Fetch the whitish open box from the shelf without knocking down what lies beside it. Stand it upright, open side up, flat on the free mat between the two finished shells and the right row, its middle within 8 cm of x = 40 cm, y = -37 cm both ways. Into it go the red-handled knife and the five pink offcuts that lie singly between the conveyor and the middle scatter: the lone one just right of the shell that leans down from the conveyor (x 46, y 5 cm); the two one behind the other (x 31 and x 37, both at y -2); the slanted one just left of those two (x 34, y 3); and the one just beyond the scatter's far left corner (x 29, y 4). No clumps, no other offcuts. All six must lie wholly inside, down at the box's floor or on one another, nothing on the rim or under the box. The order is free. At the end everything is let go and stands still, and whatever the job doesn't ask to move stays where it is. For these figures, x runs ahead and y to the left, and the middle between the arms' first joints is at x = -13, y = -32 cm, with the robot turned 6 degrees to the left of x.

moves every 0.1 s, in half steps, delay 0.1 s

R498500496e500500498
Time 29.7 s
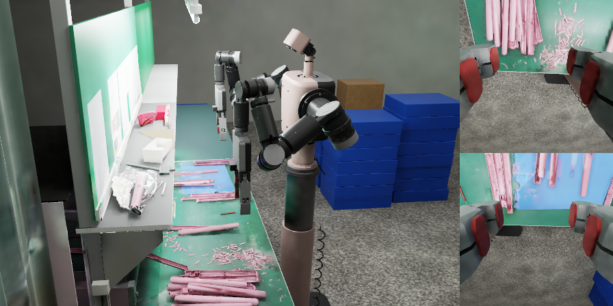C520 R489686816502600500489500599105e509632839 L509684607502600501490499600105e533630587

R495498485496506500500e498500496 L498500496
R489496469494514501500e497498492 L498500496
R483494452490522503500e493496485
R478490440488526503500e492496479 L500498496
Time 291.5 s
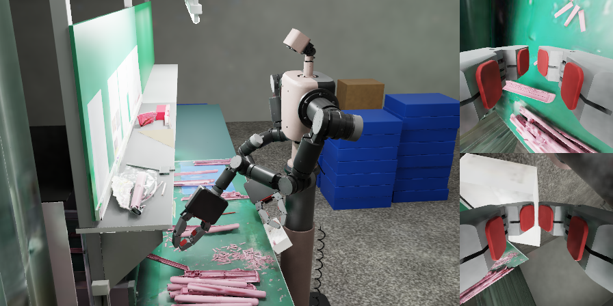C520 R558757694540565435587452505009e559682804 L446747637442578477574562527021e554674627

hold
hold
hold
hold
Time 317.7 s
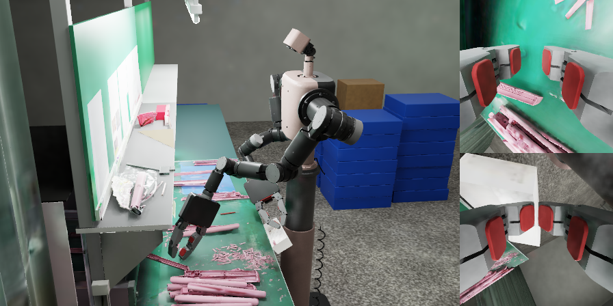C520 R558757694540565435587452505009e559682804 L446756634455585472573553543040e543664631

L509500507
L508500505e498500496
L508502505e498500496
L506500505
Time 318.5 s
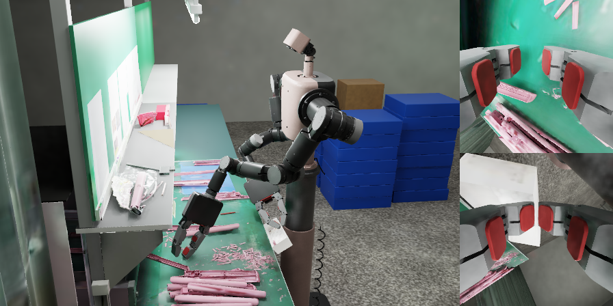C520 R558757694540565435587452505009e559682804 L449756636455585472573553543040e544665631

L504502504
L504500504
L504500502
L504500502
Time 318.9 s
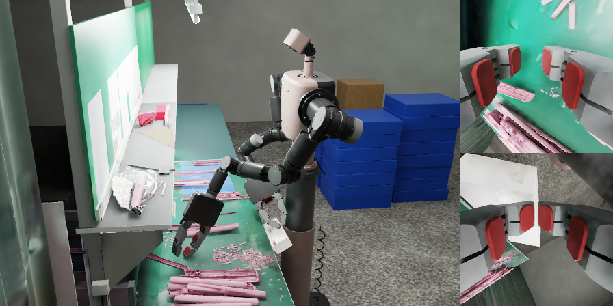C520 R558757694540565435587452505009e559682804 L449756636455585472573553543040e545666631

L504500502
L504500502
L506500503
L506500505
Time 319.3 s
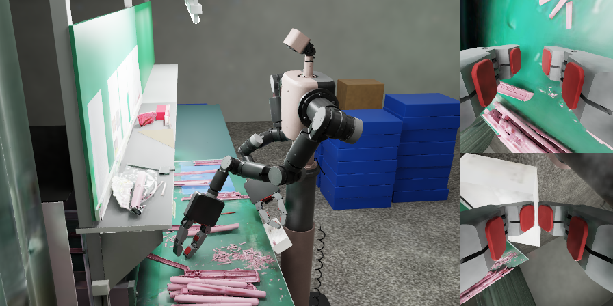C520 R558757694540565435587452505009e559682804 L450756637455585472573553543040e545666631

L504502502
L504502502
hold
hold
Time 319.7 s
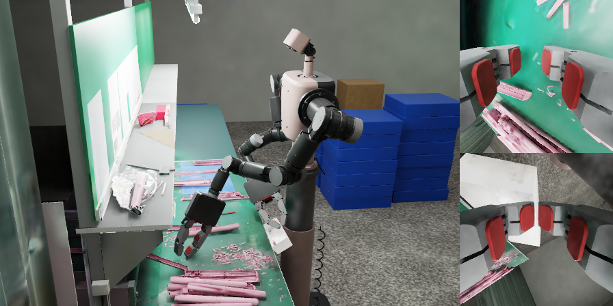C520 R558757694540565435587452505009e559682804 L451756637455585471573553543040e546667631

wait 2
L498488498500500500493
L496476498500500500493
L494482497
L496482498497504506495
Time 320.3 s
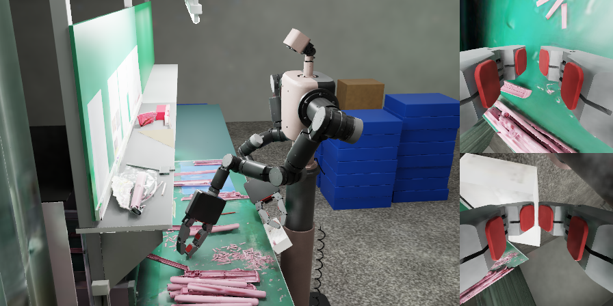C520 R558757694540565435587452505009e559682804 L452754638456585472574552543029e546667631

L498474496495508508495
L501476494495510508500
L501476494495508508500
L503474494495508508500e530522499
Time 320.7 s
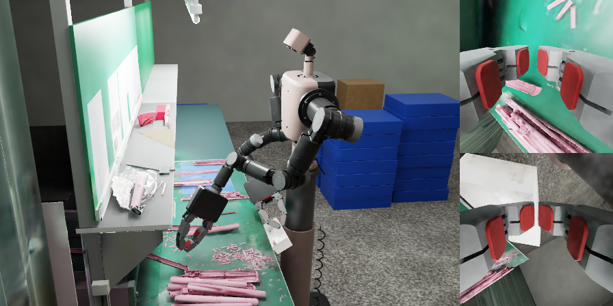C520 R558757694540565435587452505009e559682804 L451749637450582472572557539020e549670628

L500482496495506506500e527518507
L504500496
L500500500
hold
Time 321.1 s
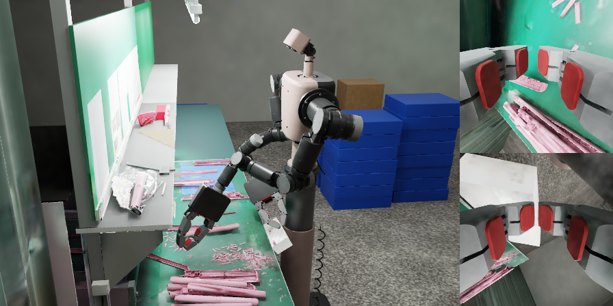C520 R558757694540565435587452505009e559682804 L451745635446579471572561534021e553673628

hold
hold
hold
hold
